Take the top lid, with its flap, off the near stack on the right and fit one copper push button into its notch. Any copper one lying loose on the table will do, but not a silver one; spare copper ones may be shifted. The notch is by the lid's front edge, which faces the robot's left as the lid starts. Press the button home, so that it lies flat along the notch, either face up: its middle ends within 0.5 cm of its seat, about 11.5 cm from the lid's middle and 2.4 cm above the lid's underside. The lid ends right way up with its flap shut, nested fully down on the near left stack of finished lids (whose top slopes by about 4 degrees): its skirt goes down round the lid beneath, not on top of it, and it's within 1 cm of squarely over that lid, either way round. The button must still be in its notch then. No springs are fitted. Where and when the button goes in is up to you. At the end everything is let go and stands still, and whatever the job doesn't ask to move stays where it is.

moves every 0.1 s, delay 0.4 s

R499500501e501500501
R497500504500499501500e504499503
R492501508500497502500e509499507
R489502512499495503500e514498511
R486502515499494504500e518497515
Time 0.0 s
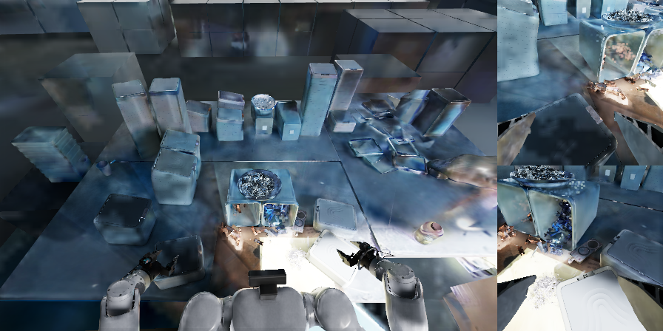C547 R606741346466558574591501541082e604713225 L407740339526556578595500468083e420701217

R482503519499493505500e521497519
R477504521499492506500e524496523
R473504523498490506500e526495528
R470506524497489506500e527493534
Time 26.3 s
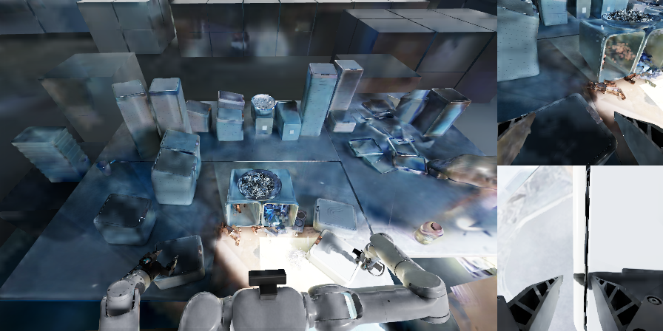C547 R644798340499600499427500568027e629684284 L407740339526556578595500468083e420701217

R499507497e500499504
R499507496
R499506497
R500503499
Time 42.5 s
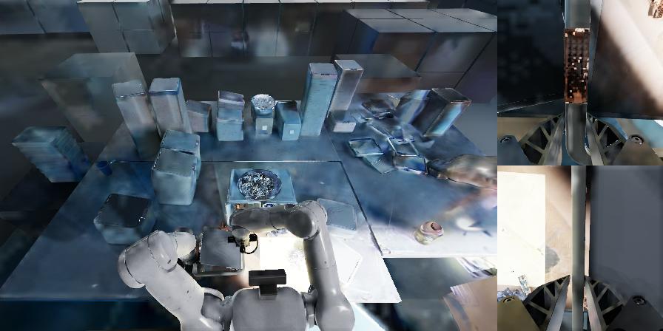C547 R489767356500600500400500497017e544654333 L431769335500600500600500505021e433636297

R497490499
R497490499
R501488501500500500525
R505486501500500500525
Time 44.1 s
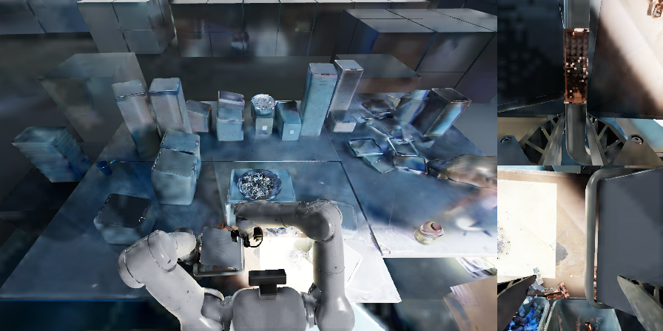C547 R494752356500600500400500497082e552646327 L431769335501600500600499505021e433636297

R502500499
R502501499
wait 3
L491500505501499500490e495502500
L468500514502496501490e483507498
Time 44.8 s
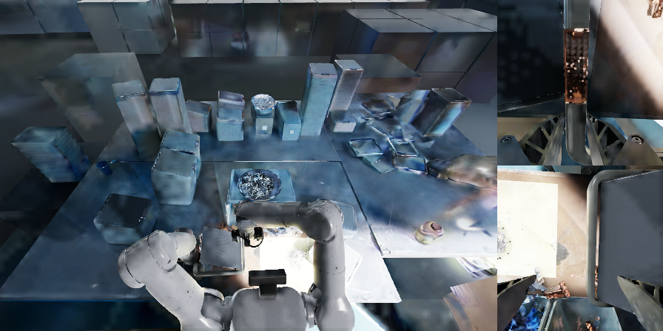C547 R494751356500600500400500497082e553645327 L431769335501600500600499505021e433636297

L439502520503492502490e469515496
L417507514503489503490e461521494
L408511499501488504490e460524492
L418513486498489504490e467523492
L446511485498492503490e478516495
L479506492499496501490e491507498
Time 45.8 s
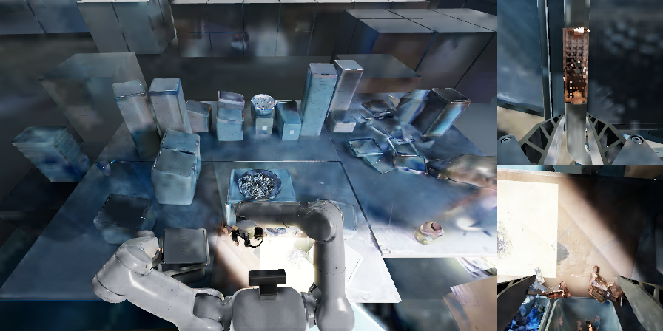C547 R495751356500600500400500497082e553645327 L386773336492600501597507523021e414647293

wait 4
L495502499
L490505498
L488506496
L489506496
L489506497
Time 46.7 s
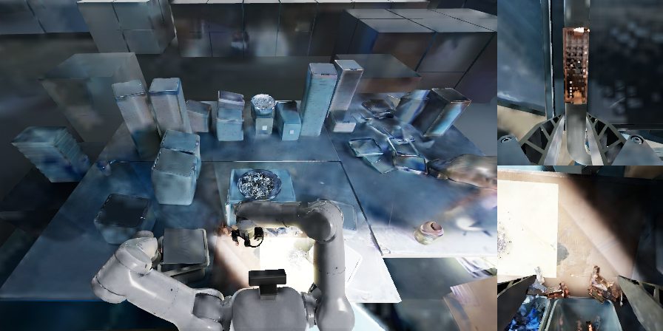C547 R495751356500600500400500497082e553645327 L385774335493600501597507524021e413648293

L490505498
L491504498
L492504498500501500490
L494505498
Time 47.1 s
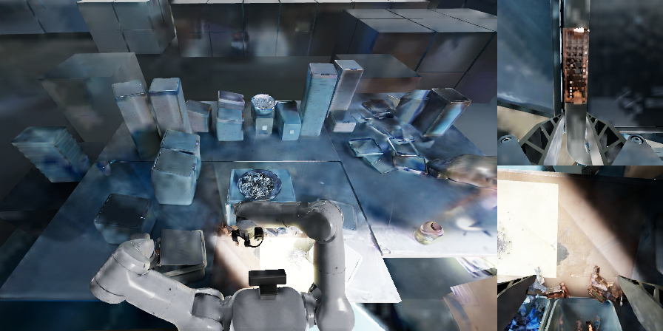C547 R495751356500600500400500497082e553645327 L382776334493600501597507524021e411650293

L495505499
L495505499
L496504499
L497504499
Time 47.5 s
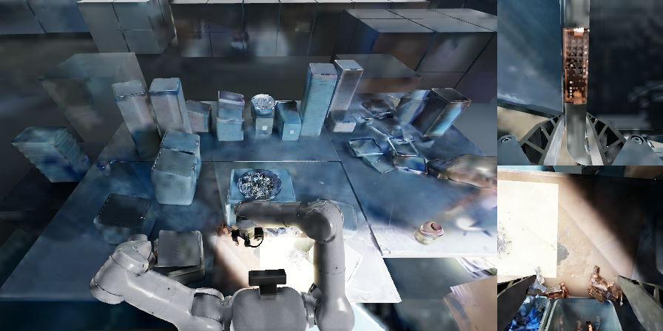C547 R495751356500600500400500497082e553645327 L378778333493600501597507523021e410652293

L497503499
L497503499
L497503499
L497503499
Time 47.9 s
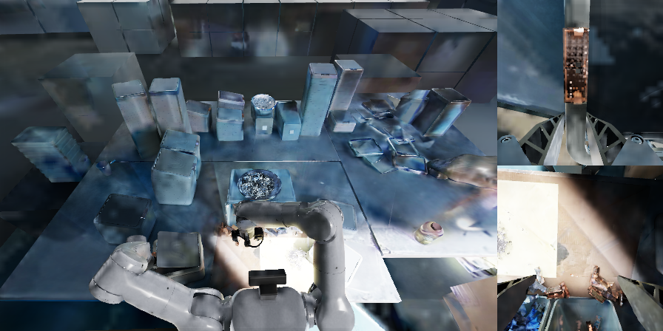C547 R495751356500600500400500497082e553645327 L377779333493600501597507523021e408653293

L497503499
L497502500
L498503500
L499503500
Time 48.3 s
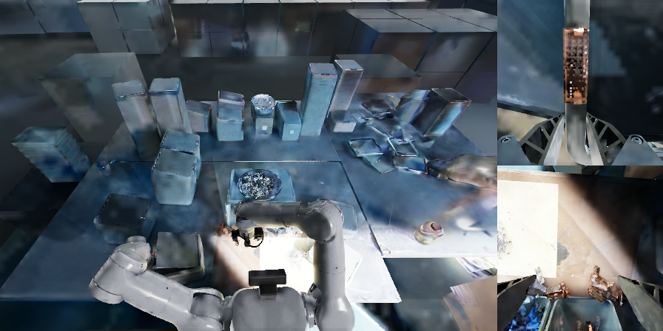C547 R495751356500600500400500497082e553645327 L376781333493600501597506523021e408654294

L499504500
L499504500
L498503500
L498503500
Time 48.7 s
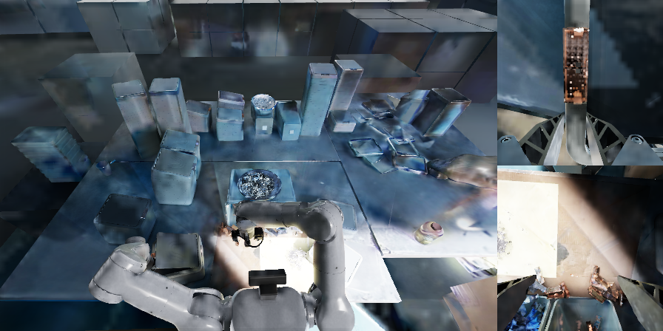C547 R495751356500600500400500497082e553645327 L375781332493600500597506524021e407655294

L498503500
L498502500
L498502499
L498502499
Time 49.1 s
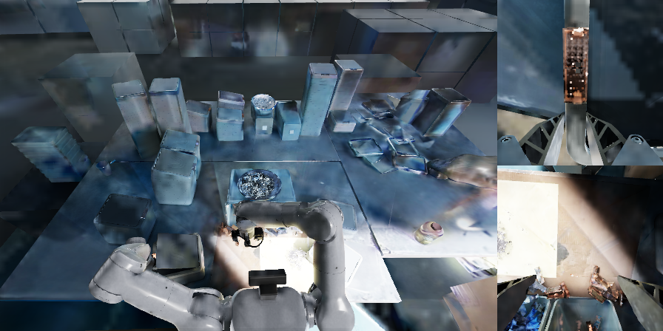C547 R495751356500600500400500497082e553645327 L375783332494600501597506524021e407656294

L498502499
L498502499
L498502499
L498502499
L498502499
L498502499
L498502499
L498502499
L498502499
L498502499
L498502499500500500516
L498502499500500500516
L499502499500500501512
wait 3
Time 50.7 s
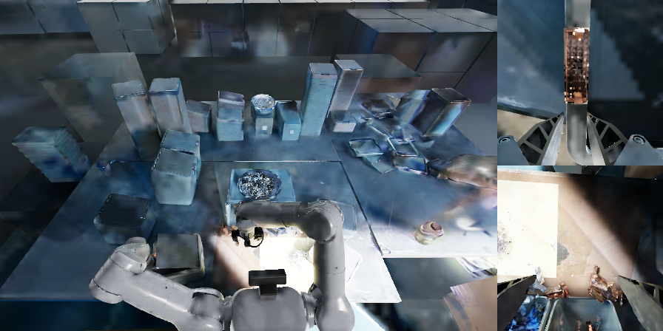C547 R495751356500600500400500497082e553645327 L375783333494600501597506524028e406656294

hold
L496495499499500500535
L493490498499500500535
L490487498500500500521
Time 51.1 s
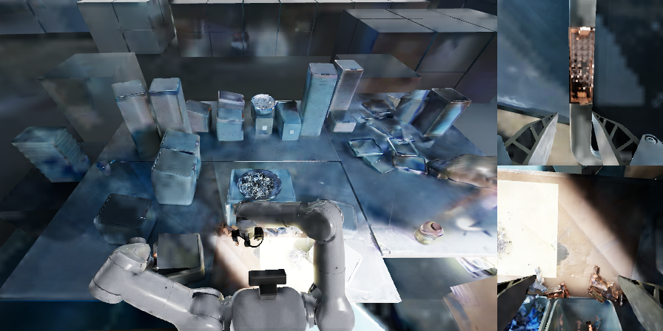C547 R495751356500600500400500497082e553645327 L375783332493600501597507524035e406656294

L490486499
L490487499
L488491498500500501513
L486495497500500501513
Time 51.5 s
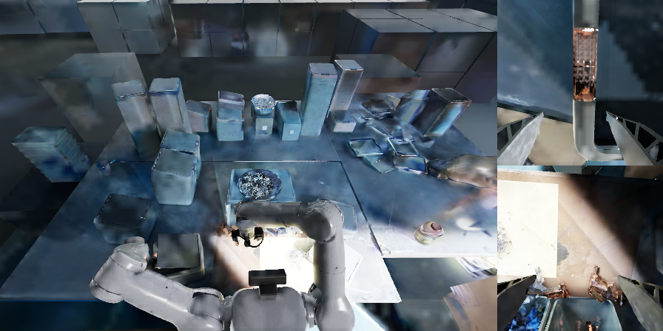C547 R495751356500600500400500497082e553645327 L374781332494600500597506523067e407656294

L486498497500500501507
L491499498
L492500498
L491500497
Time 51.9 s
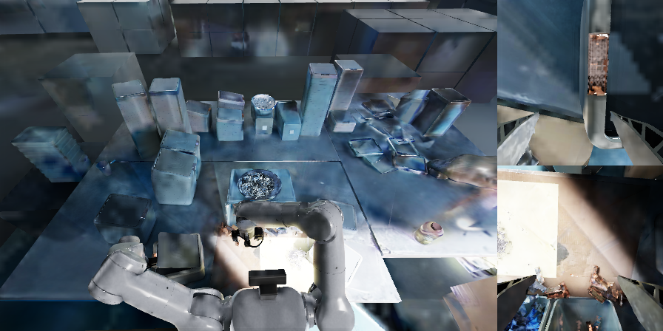C547 R495751356500600500400500497082e553645327 L370777331494600500597506523078e408654293

L490500496
L493500498
L492497498
L490493497
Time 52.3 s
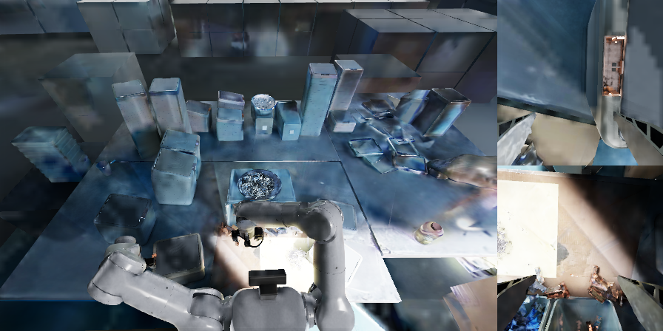C547 R495751356500600500400500497082e553645327 L366777331493600500597507523081e407655293

L487491496
L486490497
L486490497
L491494498
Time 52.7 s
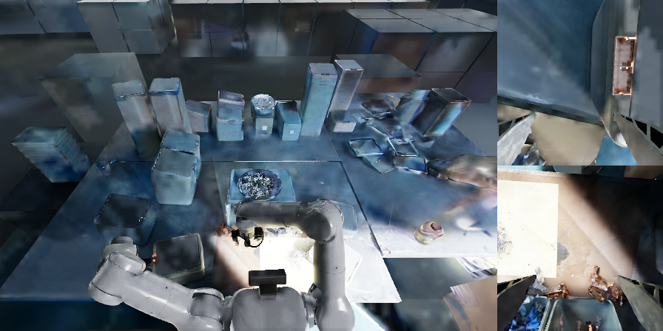C547 R495751356500600500400500497082e553645327 L364776330493600500597506523081e407655293

L496498499
hold
hold
hold
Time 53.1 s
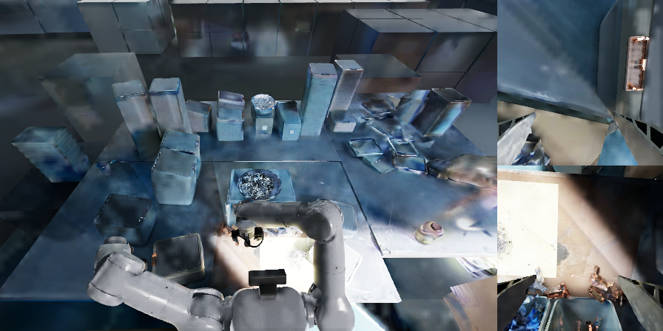C547 R495751356500600500400500497082e553645327 L359773328493600500597506523081e407655292

hold
hold
hold
hold
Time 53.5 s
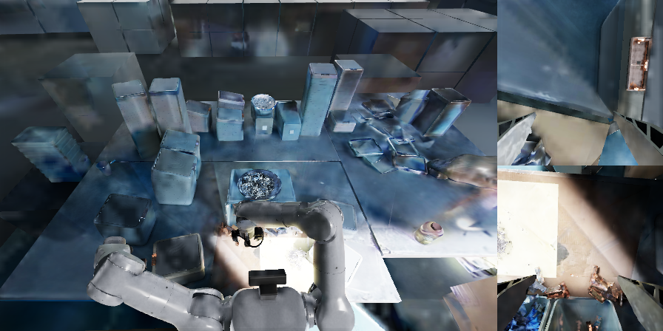C547 R495751356500600500400500497082e553645327 L359773328493600500597507523081e407655292

hold
hold
hold
hold
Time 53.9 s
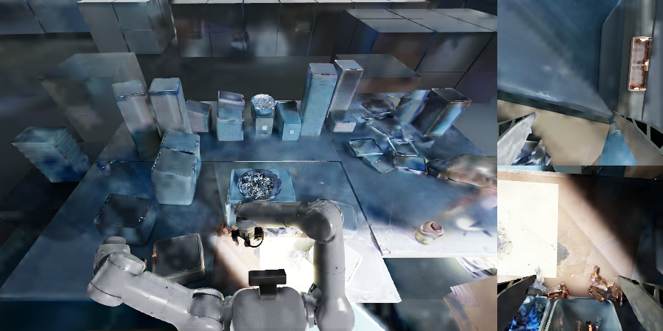C547 R495751356500600500400500497082e553645327 L359772328493600500597507523081e407655292

hold
hold
hold
hold
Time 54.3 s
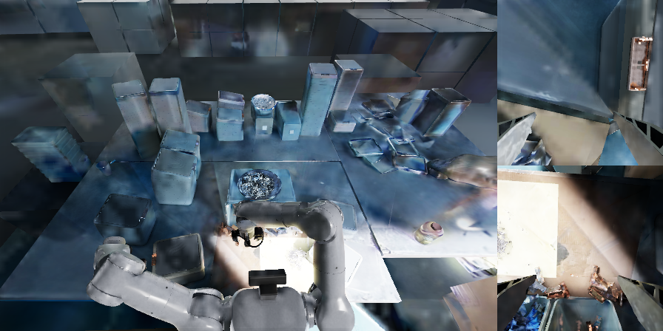C547 R495751356500600500400500497082e553645327 L359772328493600500597507523081e407655292

done
